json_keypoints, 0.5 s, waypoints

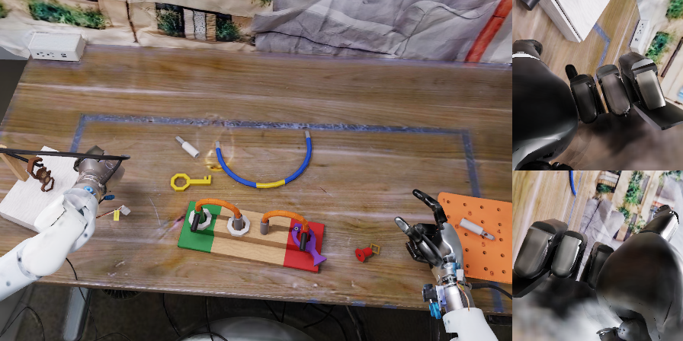R 477 -302 168, 56 80 22, -80 46 38, 94, tips -13 -112 245, -14 -225 244, 9 -146 145, 33 -145 138, 48 -147 128. L 532 377 91, 19 56 -81, 98 -17 12, 40, tips -39 145 233, -39 195 233, -13 155 133, 7 158 128, 24 168 121. Camera -8 -32 1105, 51 4 -86, 8 -100 0
{"right": {"points": [410.2, -398.4, 141.5, 523.0, -328.5, 145.7, 431.6, -276.5, 189.6], "thumb": [-12.8, -111.8, 244.8], "index": [-13.7, -225.4, 243.5], "middle": [9.0, -145.7, 144.6], "ring": [32.9, -145.4, 137.7], "little": [48.2, -147.3, 128.2]}, "left": {"points": [508.8, 309.8, 188.0, 561.5, 371.6, 94.8, 502.9, 381.7, 87.6], "thumb": [-38.7, 145.3, 232.6], "index": [-38.6, 195.1, 232.7], "middle": [-12.9, 155.2, 133.3], "ring": [7.2, 158.4, 128.1], "little": [23.7, 168.4, 120.8]}}

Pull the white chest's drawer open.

{"right": {"points": [410.3, -398.6, 141.3, 523.1, -328.6, 145.7, 431.6, -276.7, 189.5]}, "left": {"points": [473.2, 312.3, 104.4, 533.6, 401.7, 44.0, 477.6, 420.2, 44.3]}}
